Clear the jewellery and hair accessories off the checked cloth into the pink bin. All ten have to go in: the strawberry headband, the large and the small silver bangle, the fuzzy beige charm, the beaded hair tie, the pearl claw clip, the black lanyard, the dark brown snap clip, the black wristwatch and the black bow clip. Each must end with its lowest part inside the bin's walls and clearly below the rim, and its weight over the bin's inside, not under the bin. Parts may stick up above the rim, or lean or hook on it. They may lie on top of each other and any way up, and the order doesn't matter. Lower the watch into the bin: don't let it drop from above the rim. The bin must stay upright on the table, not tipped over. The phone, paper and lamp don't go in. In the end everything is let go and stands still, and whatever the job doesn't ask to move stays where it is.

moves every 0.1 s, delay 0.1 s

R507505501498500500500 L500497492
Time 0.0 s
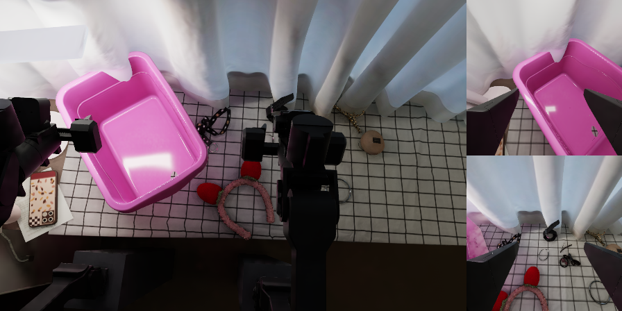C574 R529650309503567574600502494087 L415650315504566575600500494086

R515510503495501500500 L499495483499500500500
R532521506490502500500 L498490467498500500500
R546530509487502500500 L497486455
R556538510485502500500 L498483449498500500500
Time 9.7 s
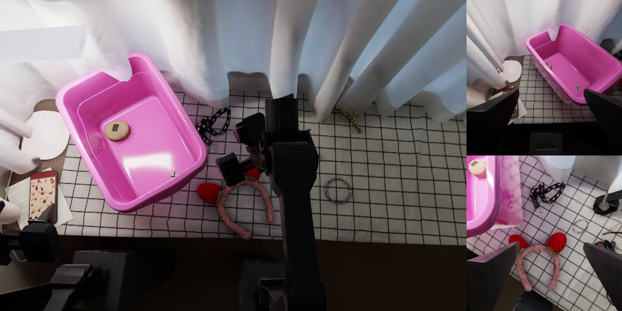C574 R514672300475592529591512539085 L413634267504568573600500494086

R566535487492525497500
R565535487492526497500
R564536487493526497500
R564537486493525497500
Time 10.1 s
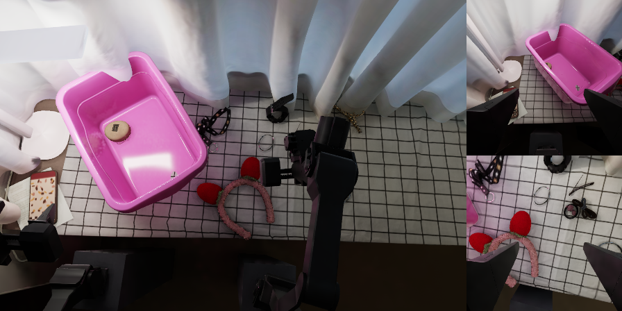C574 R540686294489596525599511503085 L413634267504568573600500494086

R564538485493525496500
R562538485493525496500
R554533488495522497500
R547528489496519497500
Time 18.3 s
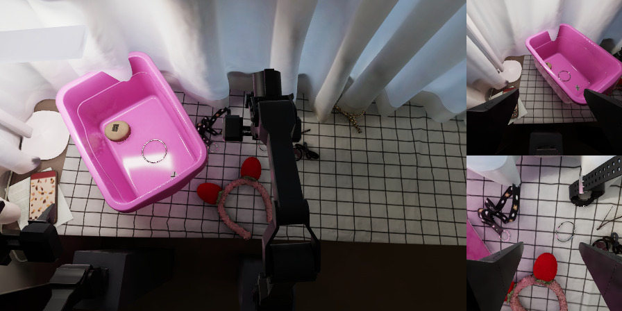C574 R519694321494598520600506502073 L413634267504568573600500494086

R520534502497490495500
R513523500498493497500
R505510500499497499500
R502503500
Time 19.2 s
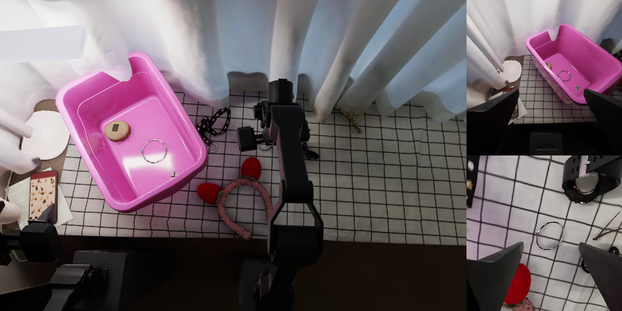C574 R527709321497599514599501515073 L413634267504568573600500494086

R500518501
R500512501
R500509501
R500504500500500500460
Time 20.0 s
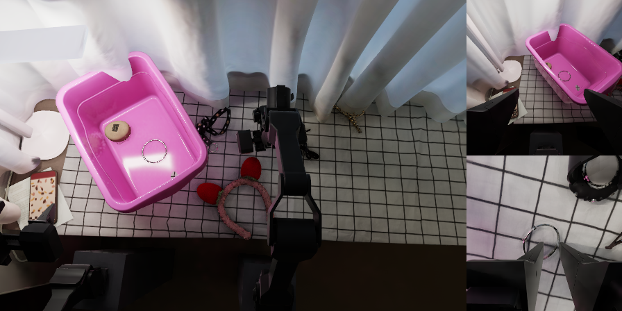C574 R527716322497599515599501515012 L413634267504568573600500494086

hold
hold
hold
hold
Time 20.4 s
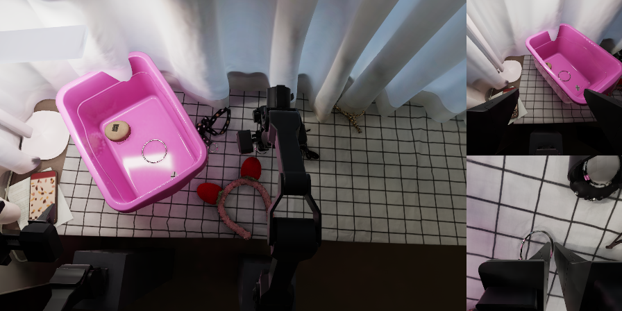C574 R527716322497599514599501515003 L413634267504568573600500494086

R499493500
R498486500500501501497
R491469498500504503497
R485455498500507505497
R473442498500509508497
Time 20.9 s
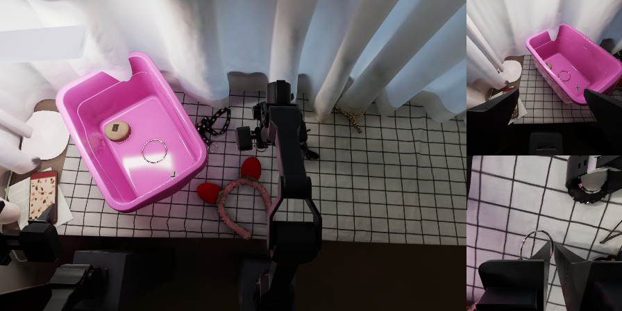C574 R525708322495599514599503511003 L413634267504568573600500494086

R465438497500510509497
R459436497501510509497
R456437496501510510497
R452442494501511509497
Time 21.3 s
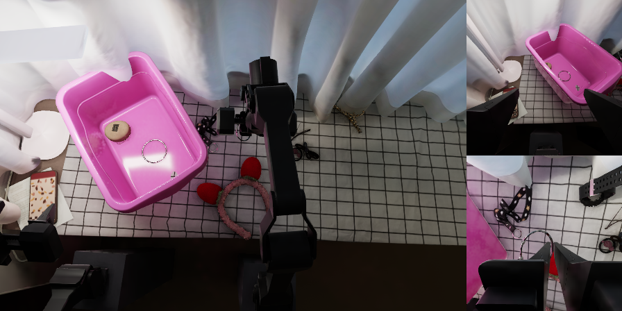C574 R513687321488598515599513499003 L413634267504568573600500494086

R448445493502511508497
R440459490502511506497
R434471487502511504497
R430492486500511500497
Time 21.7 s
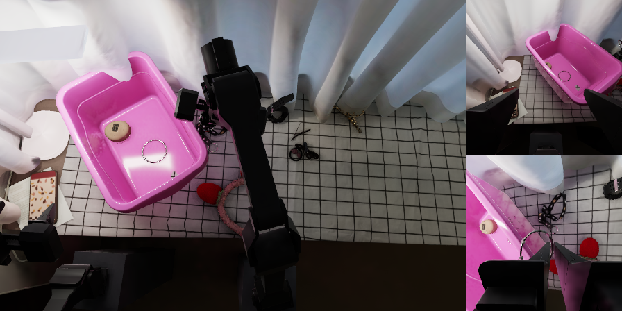C574 R488665319480596521596524483003 L413634267504568573600500494086

R430506487500510498497
R436528491498509496497
R442541494497509495497
R451553498497507494497
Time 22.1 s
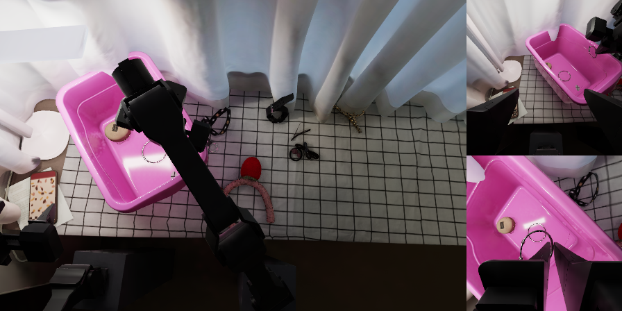C574 R460670314488597522594519471003 L413634267504568573600500494086

R455558499497505494497
R467562500493499497497
R478563501490495499497
R489555502490492500497
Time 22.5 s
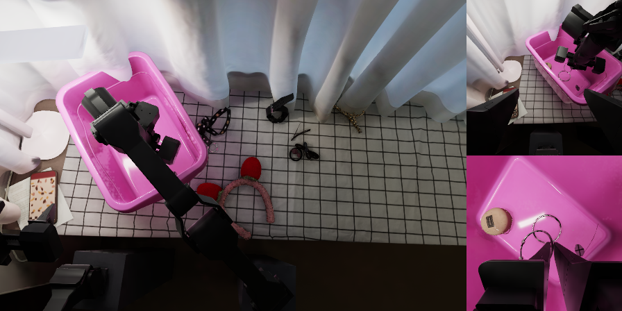C574 R445694313495599516594510466003 L413634267504568573600500494086

R493546502492490501497
R497529502495492501521
R499518501497495500521
R500507500499498500518
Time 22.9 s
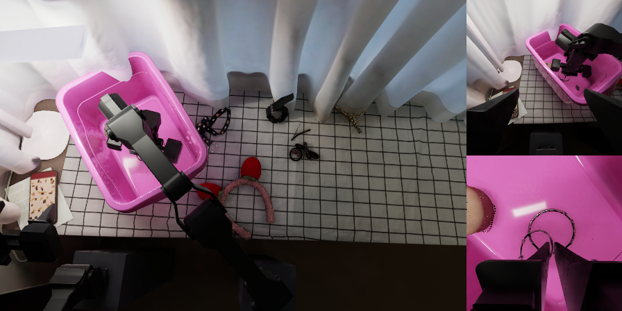C574 R443711313493600504597508476016 L413634267504568573600500494086

R499502500
hold
hold
hold
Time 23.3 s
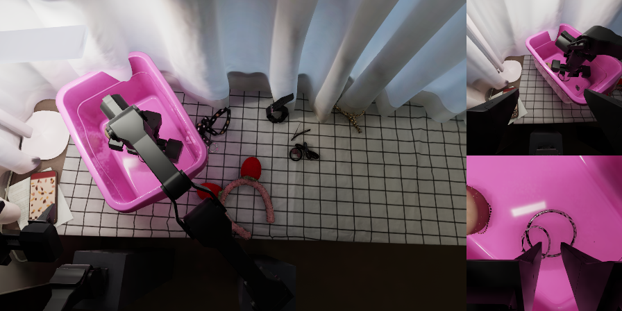C574 R443712313493600504597507477024 L413634267504568573600500494086

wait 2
R500491501502502500500
R501482500503504499500
R506462501508509498500
R511447502513513496500
R519437503518514496500
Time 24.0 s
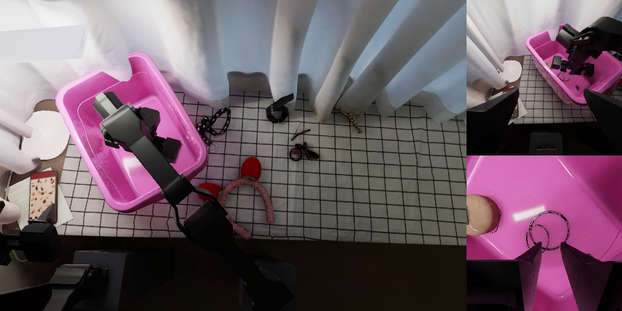C574 R444702314496599512595507470024 L413634267504568573600500494086

R526434502519513496500
R538439499519516499509
R545444496519518502509
R553455501515521505515
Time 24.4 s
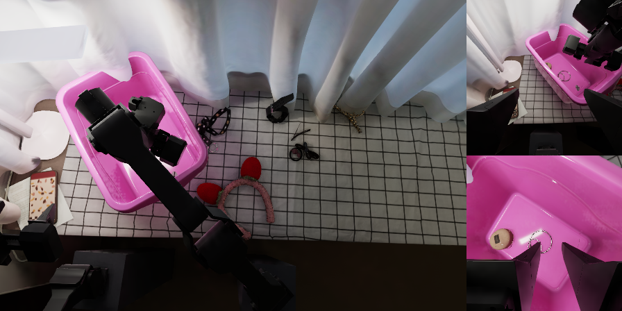C574 R455676314505592538588514455031 L413634267504568573600500494086

R558462507511522507508
R564482517504524507516
R566499525499525507509
R566514529496525507515
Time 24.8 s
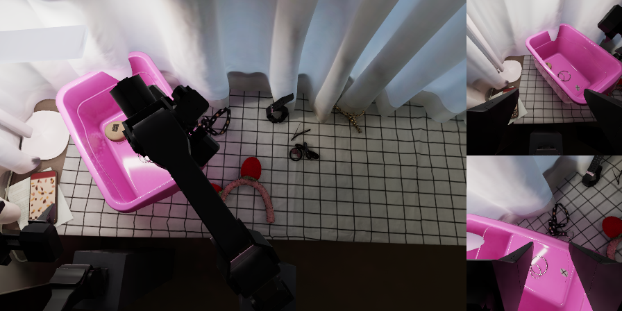C574 R478664319511587547568528433050 L413634267504568573600500494086

R563520529495524507508
R562525530495523507506
R561526530496522507500
R560527529497521508500
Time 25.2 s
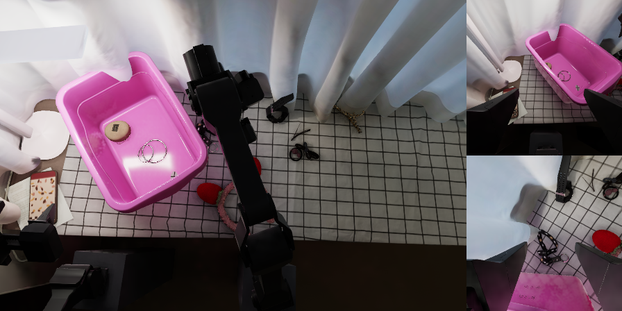C574 R504672331517591537539528412063 L413634267504568573600500494086

R560527529498521508500
R551525525499518507500
R544521522500516506500
R528514514500510504500
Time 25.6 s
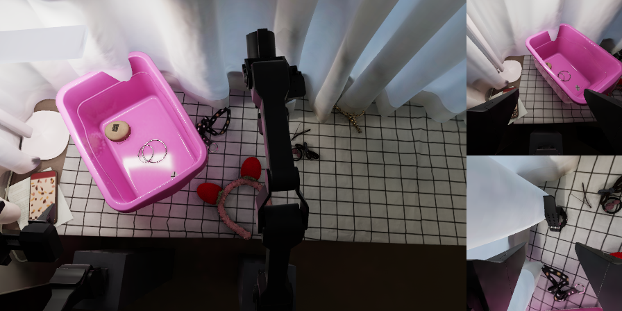C574 R525681340517594530513528405063 L413634267504568573600500494086

R519509509500506502500
R508503504
R503501502
hold
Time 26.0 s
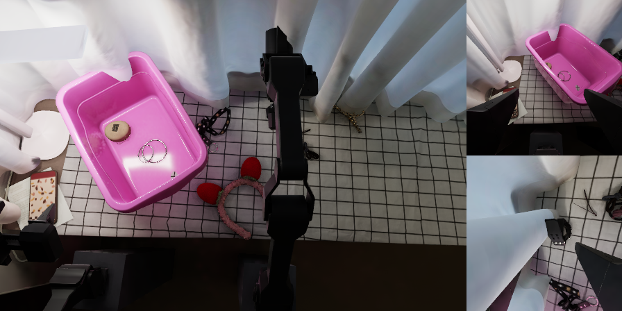C574 R533686345517594529502529404063 L413634267504568573600500494086

hold
hold
R501514502
R503527504
R503531504
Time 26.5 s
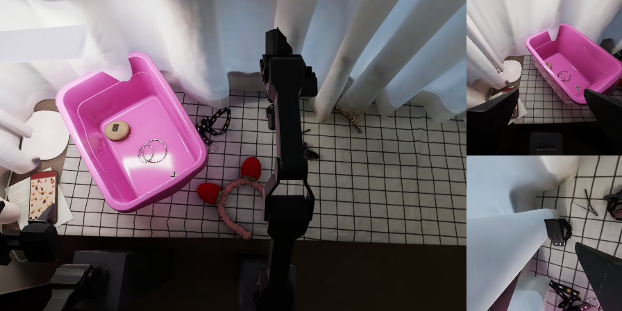C574 R533689345517594529502529404063 L413634267504568573600500494086

R503526503
R502518502
R501512502
R501506501500500500460
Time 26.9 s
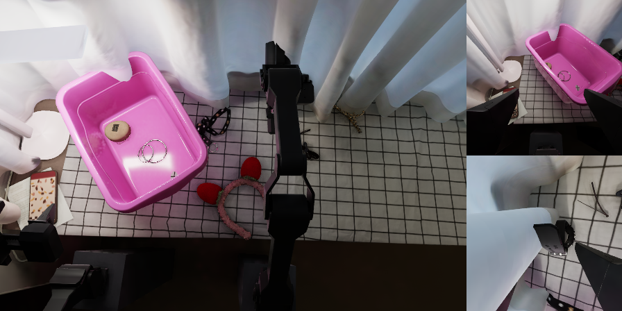C574 R534698346517594529502529404063 L413634267504568573600500494086

R500503500500500500460
R500501499500500500460
R500500500500500500474
R500501500500500500479
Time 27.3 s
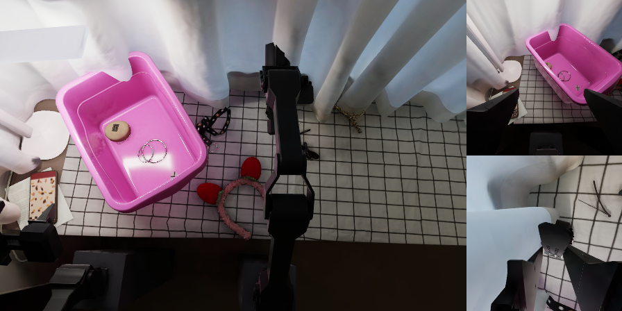C574 R534699346517594529502529404021 L413634267504568573600500494086

R500500500500500500480
R500500500500500500480
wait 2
R498494499501499501490
R496488498503498501490
R486475496507496503490
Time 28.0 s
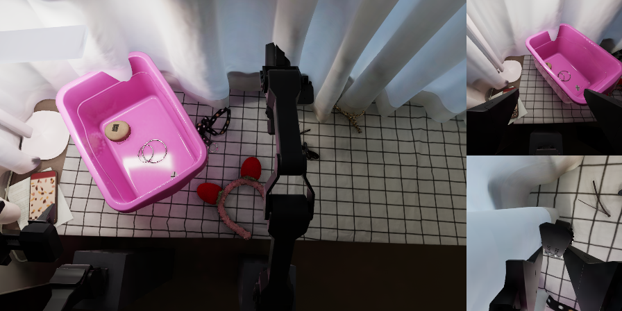C574 R533698346516594530502530405021 L413634267504568573600500494086

R478464494510494504490
R463455492514491507490
R454451491516489508490
R447451490517488508490
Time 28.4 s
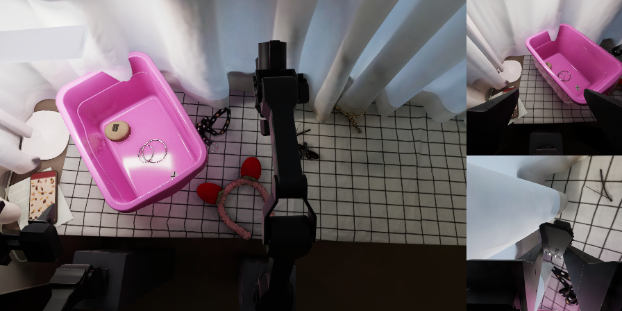C574 R523683344506589545509544411021 L413634267504568573600500494086

R446452490517488508490
R444454490517488509490
R443455489517488509490
R441456489516487509490
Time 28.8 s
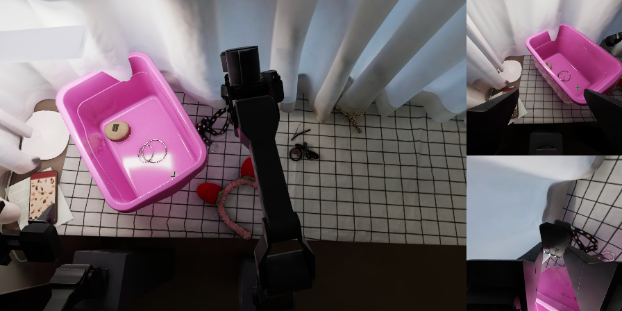C574 R500665341487576564516565426021 L413634267504568573600500494086

R440458488516487509490
R437465488515486507490
R434473487514486506490
R433492489510485502490
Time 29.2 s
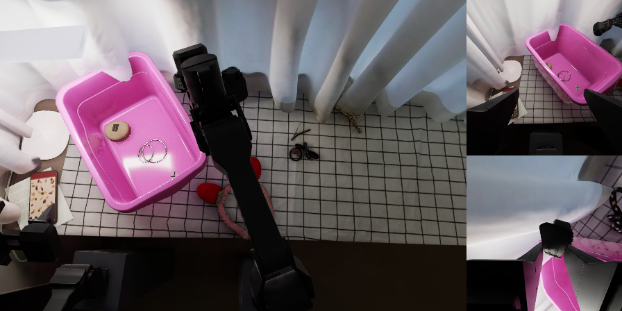C574 R479650337469560574519580443021 L413634267504568573600500494086

R433508490507485498490
R441532495502488490490
R449547499498491485490
R460557506495493479490
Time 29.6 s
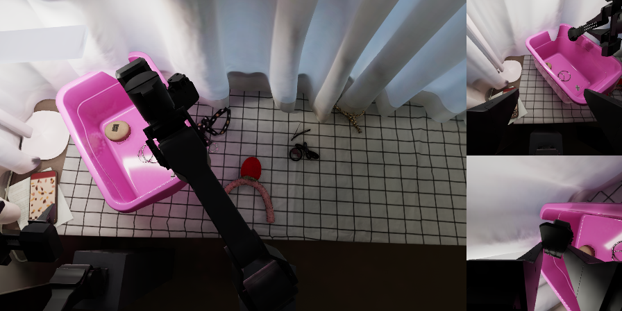C574 R450656333455556570535583456021 L413634267504568573600500494086

R467560510494494476490
R474559513493493474490
R478558514492492474490
R485548512493493479490
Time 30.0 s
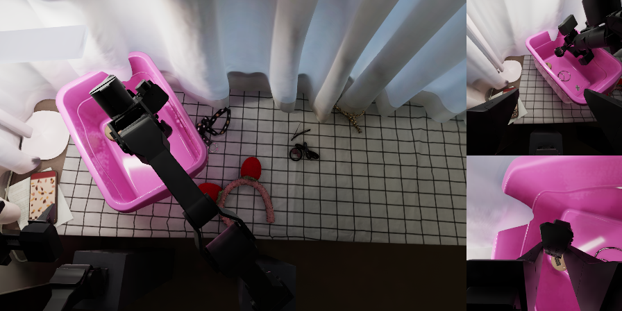C574 R437680336470574560564562455021 L413634267504568573600500494086

R490539510494495484490
R495524507496496491530
R498514504497498495530
R499506502499499498527
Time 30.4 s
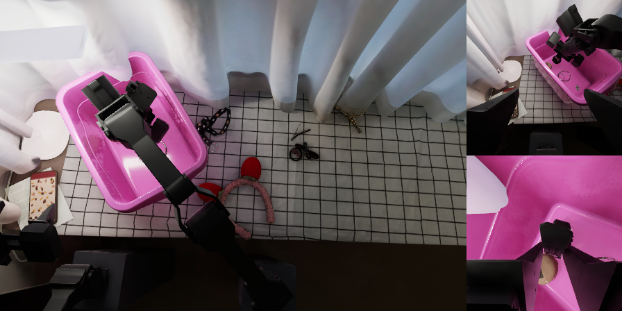C574 R434695339481584551578544456033 L413634267504568573600500494086

R499502501500500499506
hold
hold
hold
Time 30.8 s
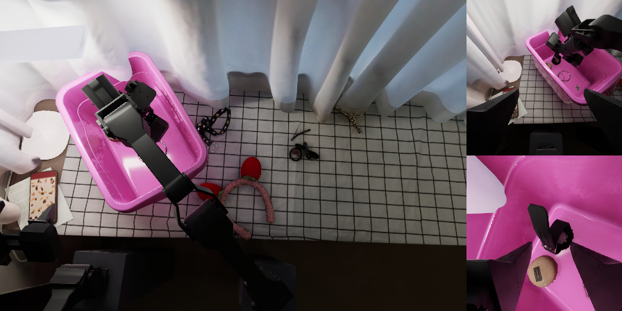C574 R434696340482584551579543456050 L413634267504568573600500494086

hold
R502493496499500501500
R503485492
R512473479495501502500
R520465468491502502500
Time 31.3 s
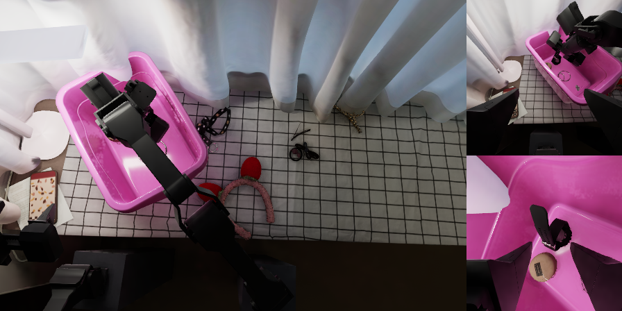C574 R435692337482585550578543455050 L413634267504568573600500494086

R533461462487497502500
R542462461486492502500
R550462467490486500500
R550461471494482498500
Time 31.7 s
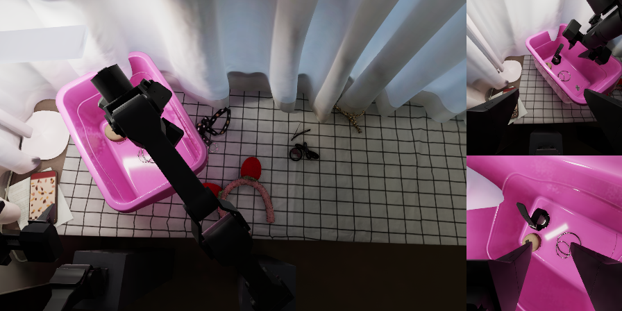C574 R449675323477591534580538453050 L413634267504568573600500494086

R556467478499478494500
R562474483501476492500
R567493490502475491500
R568507494501475492500
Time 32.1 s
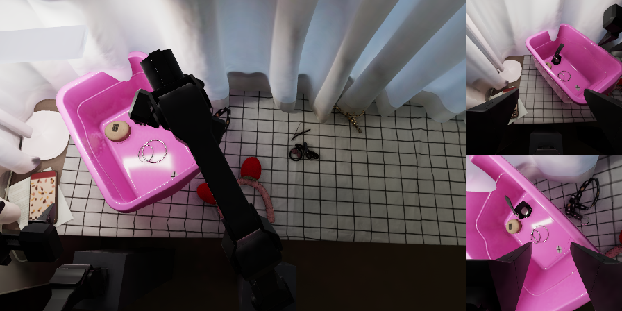C574 R469663316474593525591532474050 L413634267504568573600500494086

R567521498501475492500
R566526500501475492500
R564532500501475492500
R563534500501476493500
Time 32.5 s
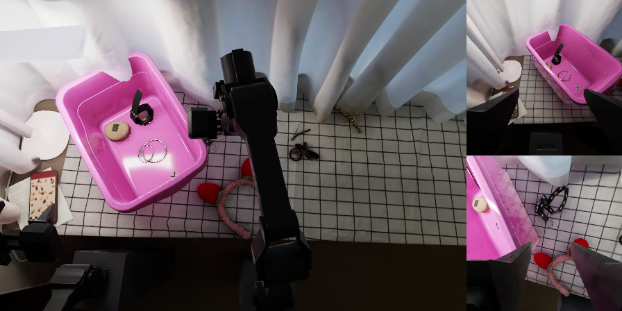C574 R496669314476596516597523507050 L413634267504568573600500494086

R562536500502476493500
R562537500502476492500
R562539500502477492500
R561539499502477493500
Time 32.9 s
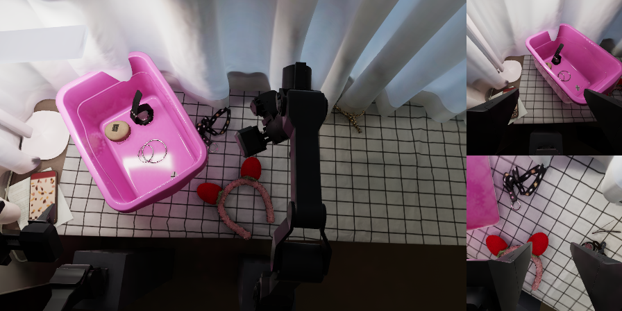C574 R525684314480597510589514544050 L413634267504568573600500494086

R561539499503477493500
R561538499504477493500
R553534499503480494500
R545529499502483495500
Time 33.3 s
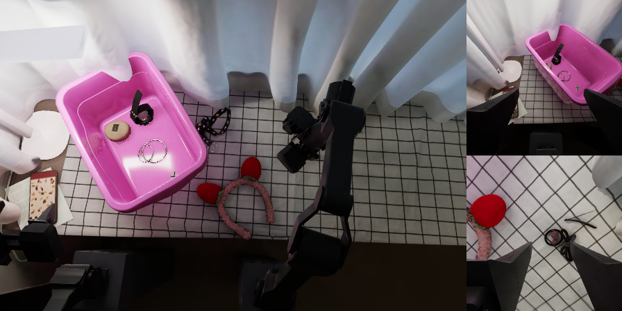C574 R549700313484598509571506570050 L413634267504568573600500494086

R529519500502488496500
R519512500502492497500
R508505500501497499500
R503502499
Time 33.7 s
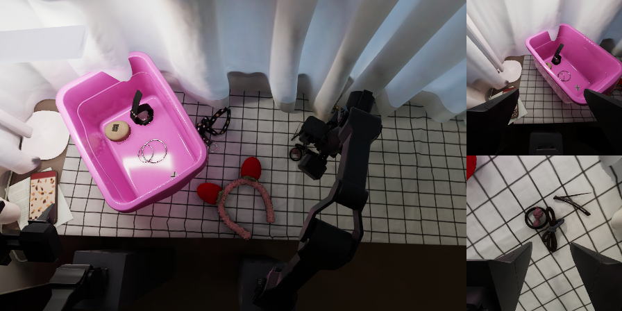C574 R559706313486599509560501580050 L413634267504568573600500494086

hold
hold
hold
R499510500
R499520500
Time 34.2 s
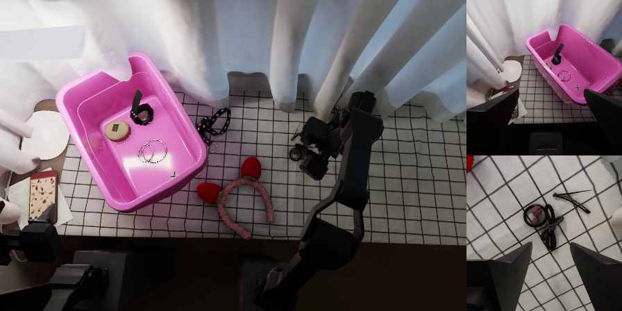C574 R560707313486599509559501580050 L413634267504568573600500494086

R499522500
R500519500
R500512500
R499509500
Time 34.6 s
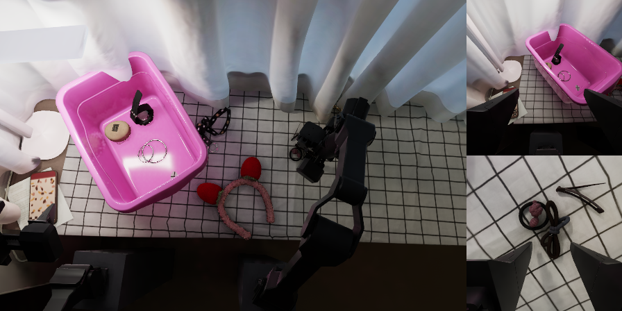C574 R559715313486599509559501580050 L413634267504568573600500494086

R500504500500500500460
R500502500499500500460
R500501500499500500465
R500501500500500500477
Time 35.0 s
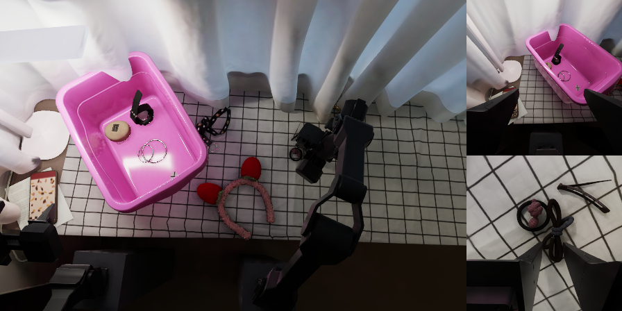C574 R559716313486599509559501580024 L413634267504568573600500494086

R500501500500500500478
R500500499500500500478
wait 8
R499494500
R498487500
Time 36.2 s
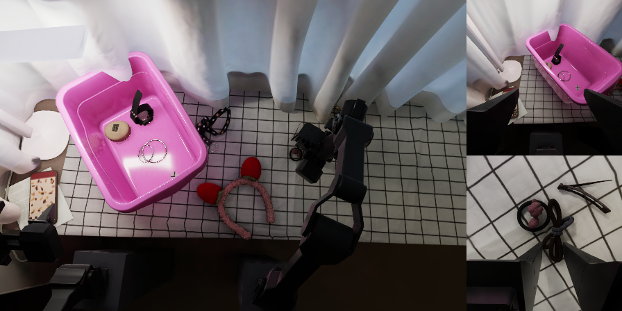C574 R559716313486599509559501581023 L413634267504568573600500494086

R489472501502499501490
R479461501502498501490
R463453501502495501490
R452451499502494501490
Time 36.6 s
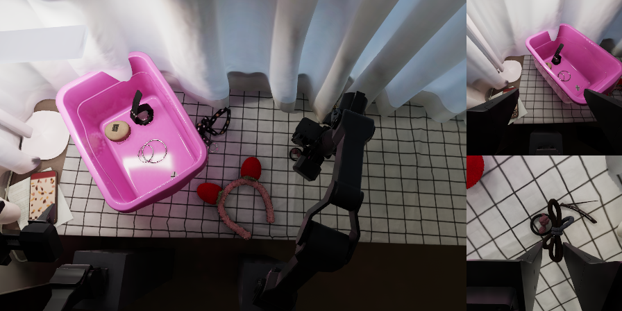C574 R555707313485598510558501581023 L413634267504568573600500494086

R444452499502493501490
R442454498503492501490
R440457498503492501490
R439458498503492501490
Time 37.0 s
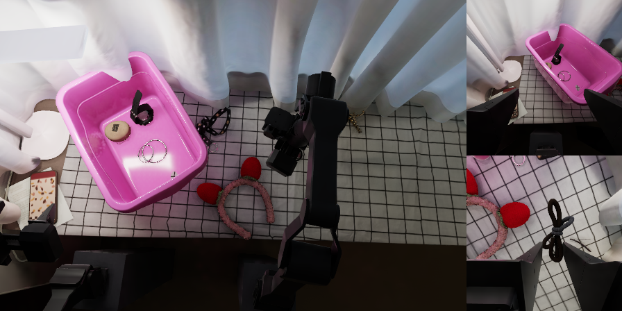C574 R532686313483598511549499587023 L413634267504568573600500494086

R438460497503492501490
R436461497505492501490
R435465496505492501490
R433469496505492501490
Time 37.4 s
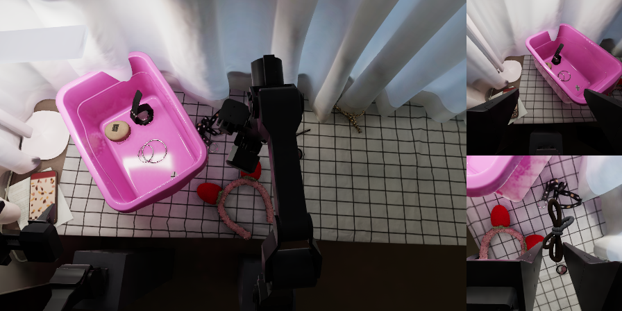C574 R506671312481597514539494592023 L413634267504568573600500494086

R431480496504491500490
R429489497503491499490
R429505498502491498490
R430516499501492497490
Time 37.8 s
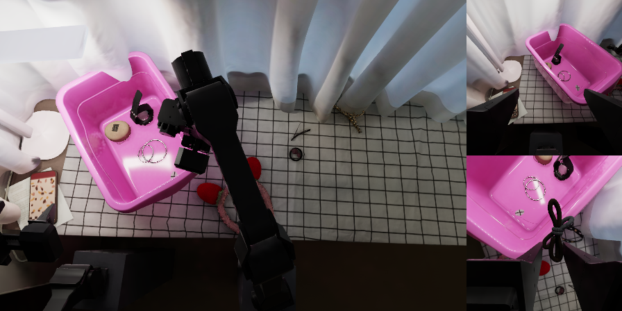C574 R478664311480597516526489596023 L413634267504568573600500494086

R435530500498492497490
R440538500497492498490
R448548500495492499490
R453554499492493500490
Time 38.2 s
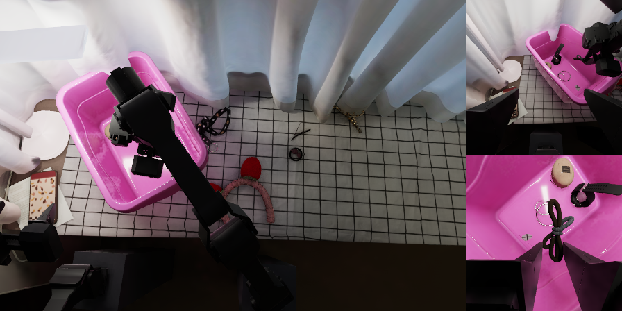C574 R453677310483598511515491599023 L413634267504568573600500494086

R467558497490494502490
R478560495488494504490
R488552494492495503490
R493543494496496501490
